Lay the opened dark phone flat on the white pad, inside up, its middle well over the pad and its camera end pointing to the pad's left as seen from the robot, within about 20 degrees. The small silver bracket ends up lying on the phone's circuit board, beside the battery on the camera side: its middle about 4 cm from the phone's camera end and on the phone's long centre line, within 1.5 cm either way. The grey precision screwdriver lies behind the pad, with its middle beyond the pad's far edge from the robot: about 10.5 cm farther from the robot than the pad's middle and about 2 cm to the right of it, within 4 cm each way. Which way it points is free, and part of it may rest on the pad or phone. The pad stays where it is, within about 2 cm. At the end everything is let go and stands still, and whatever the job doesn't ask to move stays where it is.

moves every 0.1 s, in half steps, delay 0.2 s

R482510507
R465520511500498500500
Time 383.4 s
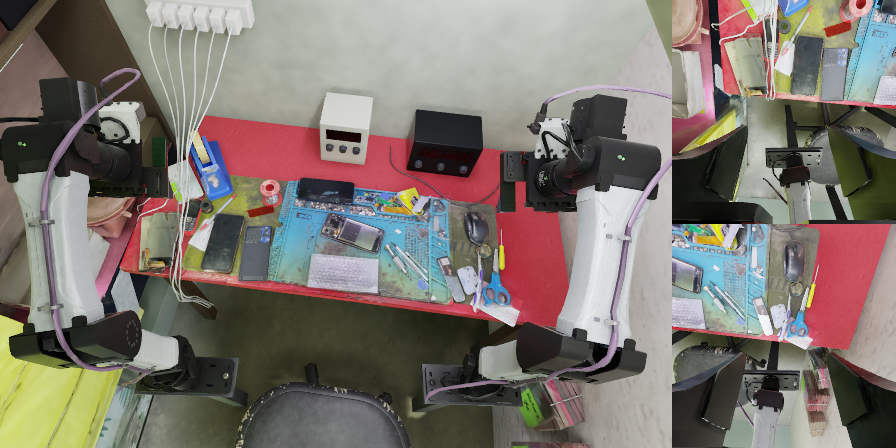C562 R587659343501588547600498501087 L413658347503586550600498498087

R434538521498488498500
R414544529501480496500
R394552540501470494500
R384556548504462493500
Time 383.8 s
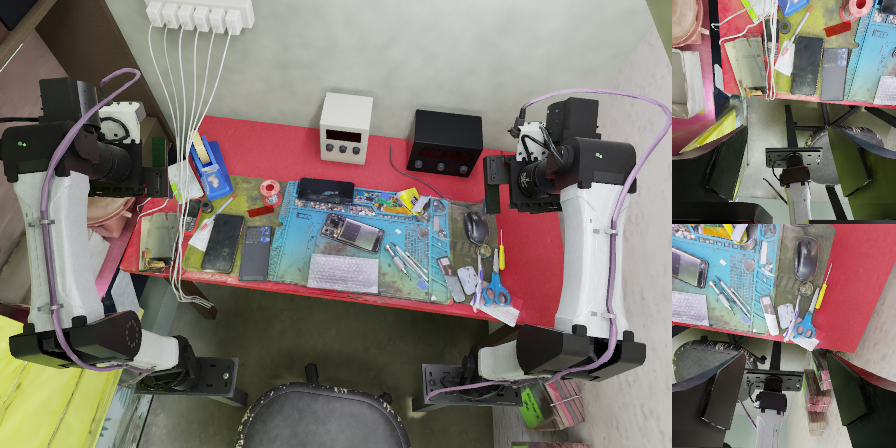C562 R578666345497591542599499510087 L413658347503586550600498498087

R375564554502454492500
R372576560498448489500
R371582562496444489500
R373580560496438489500
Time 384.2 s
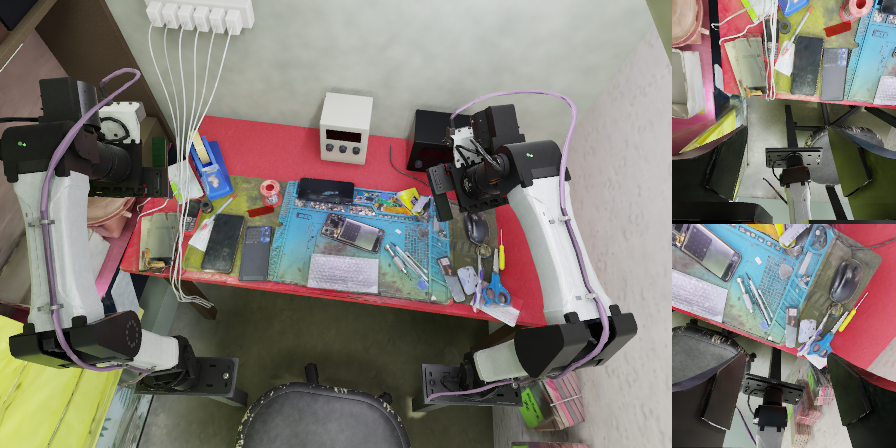C562 R556676351488592538593497536087 L413658347503586550600498498087

R374578558496434489500
R368572557498430491500
R359562561501430494500
R353560560500428498500
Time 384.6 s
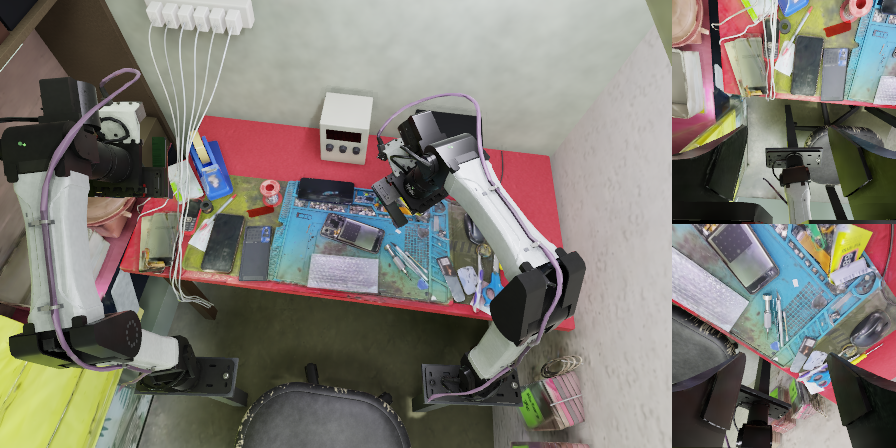C562 R536693358485595526576494565087 L413658347503586550600498498087

R367576551498434500500
R384594540496438499500
R424600521494450499500
R448596514496460501500
